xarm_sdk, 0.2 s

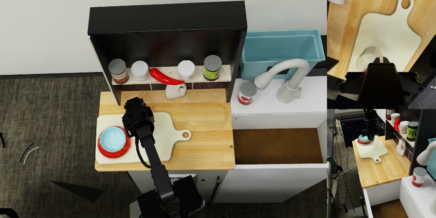R 306 118 69, 3 2 -100, -91 -41 -3, 5. Camera -1 0 937, 39 7 -92, 1 -100 -7
arm.set_servo_cartesian([306.0, 117.7, 68.9, -178.2, 0.2, -65.7])
arm.set_gripper_position(81)

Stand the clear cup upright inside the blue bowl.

arm.set_servo_cartesian([306.2, 117.9, 71.8, -176.8, 0.2, -65.7])
arm.set_gripper_position(0)
